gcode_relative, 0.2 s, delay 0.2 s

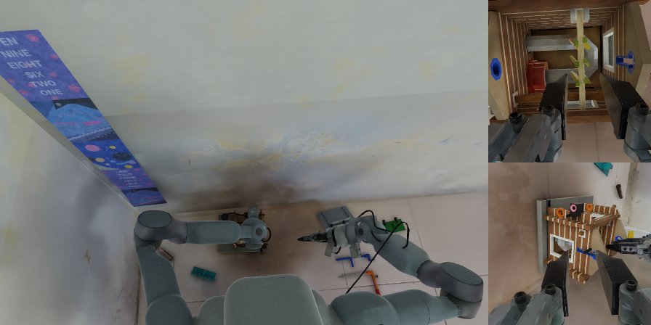R 300 -219 211, 8 80 -59, -8 59 80, 24. L 378 -16 165, 25 -2 -97, -9 -100 0, 27. Camera 64 36 1572, 41 -3 -91, -8 -100 -1

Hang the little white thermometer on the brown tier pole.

T1 G91 G1 X-10.4 Y-8.7 Z-6.7 A-2.6 B1.2 C0.3 S25.5
T2 G91 G1 X-0.1 Y-0.6 Z0.2 A0.0 B0.0 C0.0 S27.3
